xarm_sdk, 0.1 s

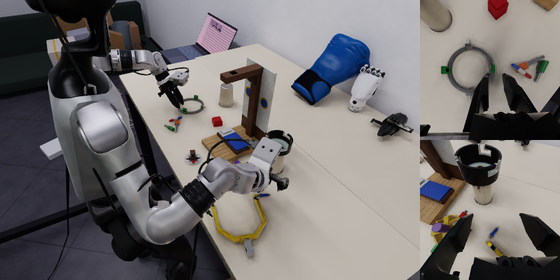R 342 -215 72, 76 30 -58, 39 -92 4, 82. L 289 245 42, 31 -39 -86, -79 -61 -1, 23. Camera -11 -546 585, 36 67 -65, 88 -48 -1
right.set_servo_cartesian([342.3, -214.8, 72.3, 176.3, -54.4, 25.9])
right.set_gripper_position(850)
left.set_servo_cartesian([289.4, 244.7, 41.9, -179.5, -30.3, -52.3])
left.set_gripper_position(236)

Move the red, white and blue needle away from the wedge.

left.set_servo_cartesian([288.6, 245.2, 51.7, -180.3, -31.0, -51.5])
left.set_gripper_position(245)
